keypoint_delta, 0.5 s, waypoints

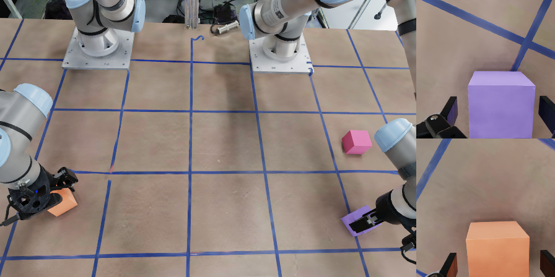R -377 749 230, 0 100 0, -81 0 -58, 86. L 486 751 180, 0 100 0, -90 0 -43, 86. Camera 795, 5 86 50, 100 -6 0

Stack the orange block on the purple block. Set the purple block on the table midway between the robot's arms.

R500510501466500478534500526 L499509501537499518464499482
